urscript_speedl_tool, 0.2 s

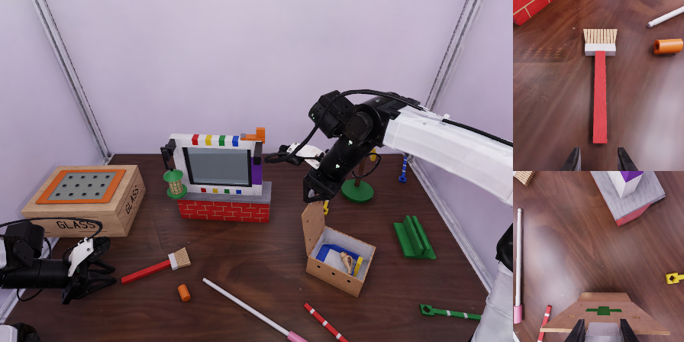R 114 453 467, -34 92 20, 51 0 86, 29. L -352 621 371, 69 63 34, 44 0 -90, 30. Camera 663, -1 64 77, 100 1 0

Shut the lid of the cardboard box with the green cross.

speedl(in_tool([-0.002, -0.001, 0.001, 0.00, 0.00, 0.00]), a=5) # right
rq_move(191) # right
speedl(in_tool([0.000, 0.000, 0.000, 0.00, 0.00, 0.00]), a=5) # left
rq_move(174) # left
